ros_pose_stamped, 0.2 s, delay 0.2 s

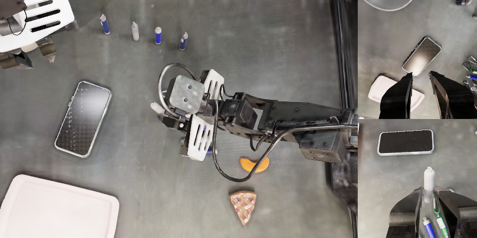R 109 -17 89, 17 71 -69, 96 -27 -4, 13. L 168 178 203, 0 1 -100, 36 -93 -1, 25. Camera -3 1 701, 16 -7 -98, 0 -100 7
right_pose: {position: {x: 0.1092, y: -0.0167, z: 0.0894}, orientation: {x: -0.738, y: -0.548, z: -0.302, w: 0.254}}
right_gripper: {position: 0.0126}
left_pose: {position: {x: 0.1681, y: 0.1781, z: 0.2028}, orientation: {x: -0.983, y: -0.185, z: -0.003, w: 0.006}}
left_gripper: {position: 0.0245}

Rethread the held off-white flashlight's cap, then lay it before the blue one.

right_pose: {position: {x: 0.0732, y: -0.0485, z: 0.0811}, orientation: {x: -0.741, y: -0.621, z: -0.174, w: 0.185}}
right_gripper: {position: 0.0000}
left_pose: {position: {x: 0.1667, y: 0.1830, z: 0.2003}, orientation: {x: -0.982, y: -0.187, z: -0.002, w: 0.009}}
left_gripper: {position: 0.0258}
